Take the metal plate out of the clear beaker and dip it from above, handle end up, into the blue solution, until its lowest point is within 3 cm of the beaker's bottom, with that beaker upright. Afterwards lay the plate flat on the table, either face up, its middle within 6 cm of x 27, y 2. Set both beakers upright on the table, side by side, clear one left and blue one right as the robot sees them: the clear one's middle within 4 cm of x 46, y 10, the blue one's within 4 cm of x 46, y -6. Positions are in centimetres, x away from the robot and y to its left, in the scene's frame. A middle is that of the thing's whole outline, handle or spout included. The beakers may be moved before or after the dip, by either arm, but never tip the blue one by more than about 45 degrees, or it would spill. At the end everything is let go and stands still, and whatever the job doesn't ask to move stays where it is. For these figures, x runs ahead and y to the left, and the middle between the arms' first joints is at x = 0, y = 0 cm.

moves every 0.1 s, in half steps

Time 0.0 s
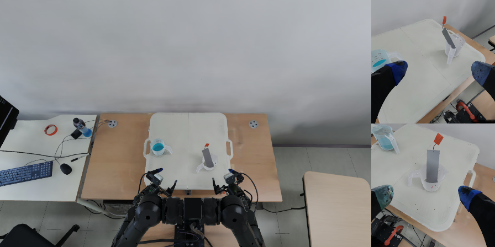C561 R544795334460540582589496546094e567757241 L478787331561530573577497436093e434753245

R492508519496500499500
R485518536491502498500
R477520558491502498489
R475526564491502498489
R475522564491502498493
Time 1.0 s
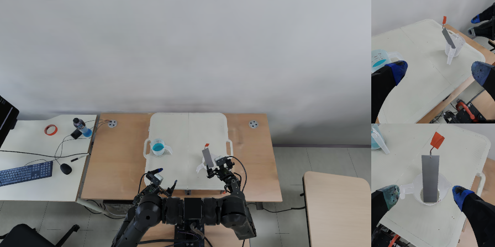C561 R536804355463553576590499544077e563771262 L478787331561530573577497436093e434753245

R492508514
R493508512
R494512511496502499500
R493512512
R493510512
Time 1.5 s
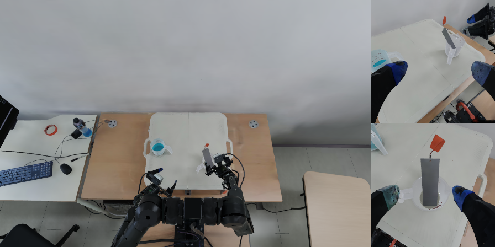C561 R534805358464554576590499544077e562773266 L478787331561530573577497436093e434753245

R495510514496500499500
R493510512
R495506509
R496506502
R498506499
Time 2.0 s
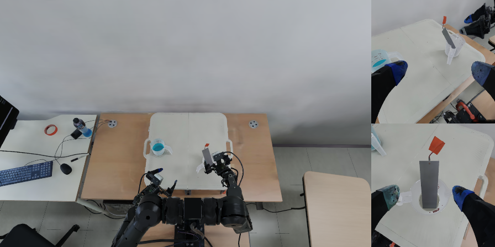C561 R534806361464555575590499544077e561773268 L478787331561530573577497436093e434753245

R498506499
R498506499
R498506499
R498504499
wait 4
R492512517499500502494
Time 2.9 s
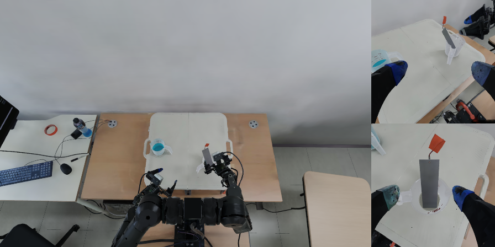C561 R534807361464556575590500543076e560774269 L478787331561530573577497436093e434753245

R484526533500500500494
R478532544500500500493
R478528541500500500495
R483522538
R487518530
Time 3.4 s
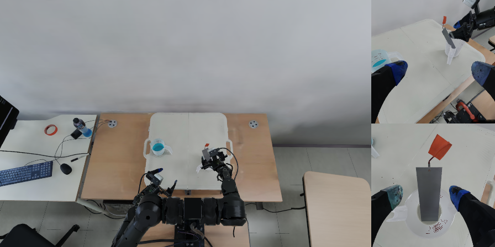C561 R529814369464557574590499544067e556776278 L478787331561530573577497436093e434753245

R492514524
R492512519
R494508518
R493508515
R495506514
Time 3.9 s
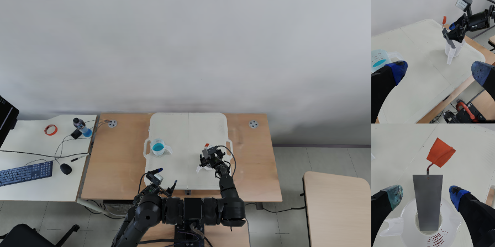C561 R528817374464557574590499544067e554776283 L478787331561530573577497436093e434753245

R496508512
R496506512
R497504508
R498500506502502501464
R500500503502502501464
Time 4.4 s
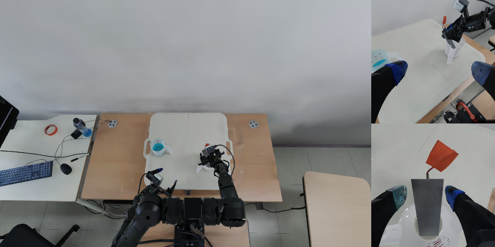C561 R527818375465557574590500543050e553776285 L478787331561530573577497436093e434753245

R502500501500500500476
R500500500500500500488
R502500501500500500488
R500500500500500500488
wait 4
R498478506 L492510519498502506495
R495458514 L483520538494506511495
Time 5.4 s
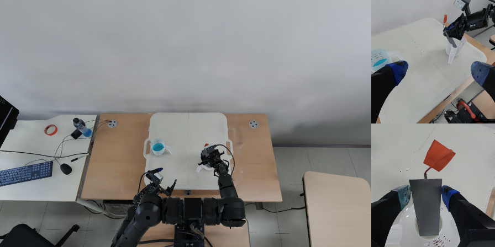C561 R526817375465558573590499544044e553776285 L477788333561533572577497436091e433754247

R494432518 L474526556493508515487
R495422516 L472530562494510518490
R496422515 L474530563494510518494e462510579
R500422513 L474530563492510517489e463504580
R503420510 L469534562492510519489
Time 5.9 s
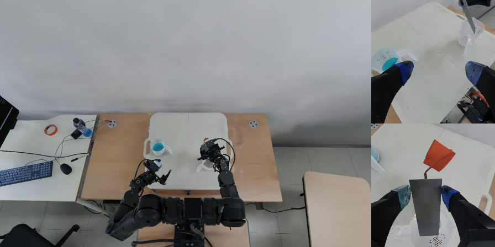C561 R525803377464558573590500544044e553775286 L471794346561545565572503430076e426758263

R503416510506502502490 L470534565494508518494
R504444508506502502490 L481520541496504512500
R523462510512506504490 L481520541494504511490e486492555
R541470509515510507490 L478528548492510514490e487490569
R553468510519512508490 L465532564492510519494
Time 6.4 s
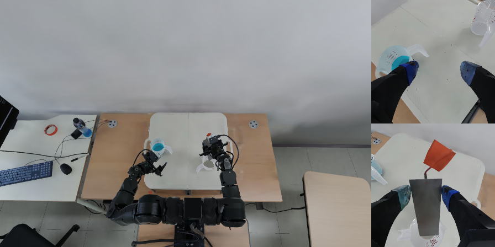C561 R529789380465550580592500540044e554775287 L465802359559557557565508425061e424759279

R536482505512508504490 L478518544496504512500
R538488504515508504490 L483520542494504511490
R544488506519508508490 L482528547492508514490e507490566
R554492506518512506490 L473526558493506515494e508484575
R539500502509508502490 L479516537496504512500
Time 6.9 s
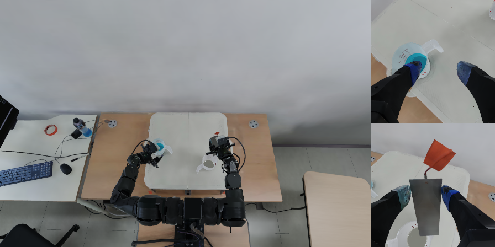C561 R538785382469536588594500533044e557775283 L460807371555566552561511421052e426758293

R536498503509506502490 L483514525498502509495
R539494505512508504490 L494514518496504505495
R542496505512510504490 L492514519496502505500e501484534
R532500502510506503490 L492506519498502506500e498480532
R526500502509504502490 L492508514498502506500
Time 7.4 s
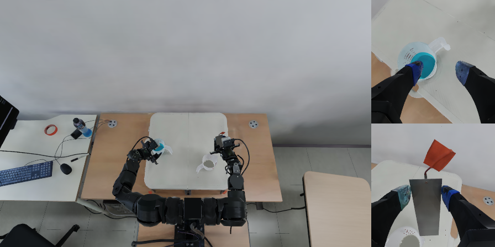C561 R545784383473526593596500528044e558775281 L458810375553570549558512419048e427756300

R524500501506504502490 L491504508
R523498503504506501490 L496502502
R522498502506506502490 Le491484508
R522498502506504502490 Le490480510
R520500500504504501490 L496502499
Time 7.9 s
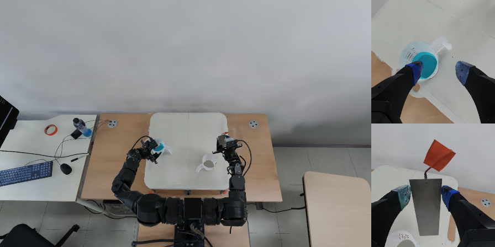C561 R548783384475521595597501525044e558775281 L458810376553570548558512419048e427754302

R514500501 L494500501
R508500499
R508502499
R507500501
R507498501
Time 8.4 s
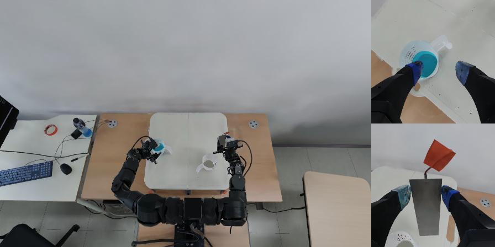C561 R549784384476520595597501525044e558775280 L458811376553570548557512419048e426753302

R506498499
R506498499
hold
hold
hold
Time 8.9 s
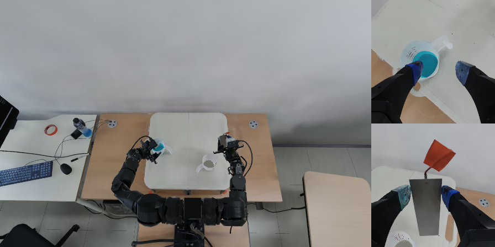C561 R550783384476520595597500524044e558775280 L458810376552570548558512419048e427753303

hold
L506522505
L510544510
L517566511497502500492
L517568513497502500492
L509546507
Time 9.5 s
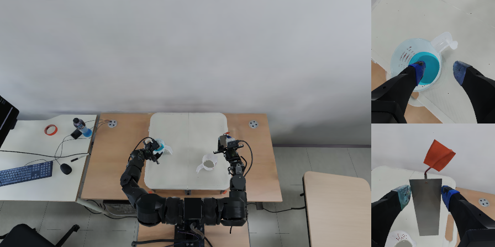C561 R550784384476520595597500524044e558775280 L460821379553570549557513419041e436757309

L506536505
L508534506
L507528501497500500460
L504512498497500500460
L498502499499500502474
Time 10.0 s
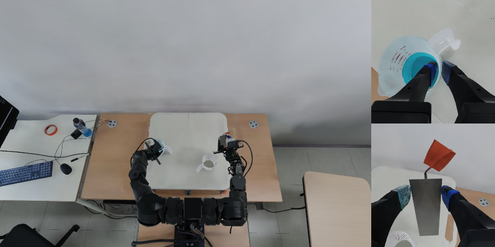C561 R550784384476520595597500524044e558775280 L461826380553570549558513419005e444758315

L501502498499502502493
hold
hold
hold
L504482498
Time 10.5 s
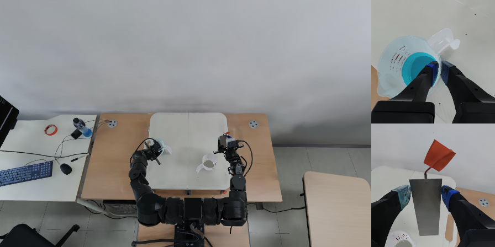C561 R550784384476520595597500524044e558775280 L461826380552571548557513419003e443757314

L503462500
L504450501
L509446505504502495497e454476484
L512464507505502494497e472480496
L503486502
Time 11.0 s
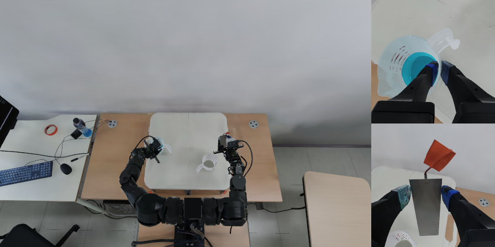C561 R550783384476520595597500524044e558775280 L461819379552571547557512419003e433755310

L503496502
L502494504
L502494504
L502494504
L502494504
L503496502
